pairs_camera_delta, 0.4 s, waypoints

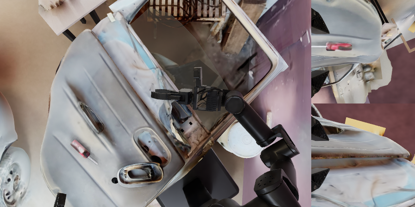R -2 -44 1152, -95 -10 30, 31 -21 92, 50. L -369 359 1029, 14 -93 35, 43 -26 -87, 67. Camera 1321, 0 -5 -100

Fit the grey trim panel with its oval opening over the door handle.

R: position x=-33 y=+36 z=+8 rotation rx=-0.3 ry=-0.2 rz=-0.4 grip=-1 | L: position x=-82 y=+59 z=+24 rotation rx=+6.0 ry=+3.8 rz=-2.6 grip=-8
